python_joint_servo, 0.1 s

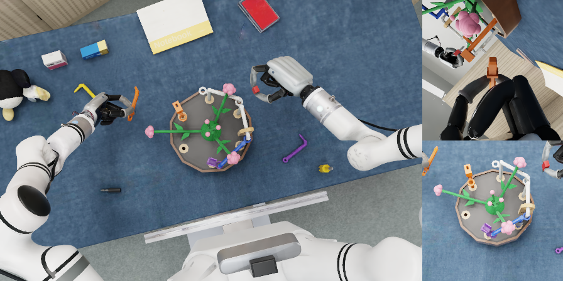R joints 55 -63 -1 -115 -48 61 2, 402 -120 221, -12 84 -52, 98 20 10, 15, tips -20 103 112, -37 117 136, -30 83 79, -44 83 63, -60 81 54. L joints -71 -72 26 -66 107 27 -129, 454 214 130, 8 -99 -15, 71 16 -69, 8, tips 14 101 114, 41 112 136, 32 81 77, 43 81 61, 56 86 48. Camera 225 42 1008, 10 -2 -99, -24 -97 0
right.servo_j([0.957, -1.104, -0.010, -2.003, -0.837, 1.067, 0.029])
right.gripper.move(0.015)
right.move_thumb(-0.020, 0.103, 0.112)
right.move_index(-0.037, 0.117, 0.136)
right.move_middle(-0.030, 0.083, 0.079)
right.move_ring(-0.044, 0.083, 0.063)
right.move_little(-0.060, 0.081, 0.054)
left.servo_j([-1.242, -1.255, 0.449, -1.161, 1.860, 0.475, -2.259])
left.gripper.move(0.008)
left.move_thumb(0.014, 0.101, 0.114)
left.move_index(0.041, 0.112, 0.136)
left.move_middle(0.032, 0.081, 0.077)
left.move_ring(0.043, 0.081, 0.061)
left.move_little(0.056, 0.086, 0.048)

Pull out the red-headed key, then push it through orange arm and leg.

right.gripper.move(0.000)
left.servo_j([-1.320, -1.317, 0.567, -1.069, 1.938, 0.566, -2.595])
left.gripper.move(0.000)
left.move_thumb(0.015, 0.101, 0.114)
